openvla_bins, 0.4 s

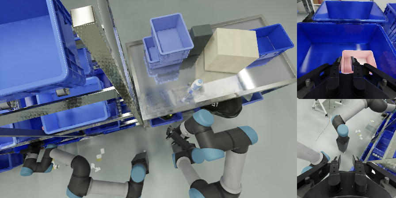R 129 235 774, -36 55 75, -75 -65 13, 32. L -977 350 1211, -22 -70 68, 97 -25 5, 24. Camera 1106, 0 -27 -96

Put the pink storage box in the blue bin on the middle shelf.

128 128 128 128 128 128 96 155 169 80 122 127 119 71
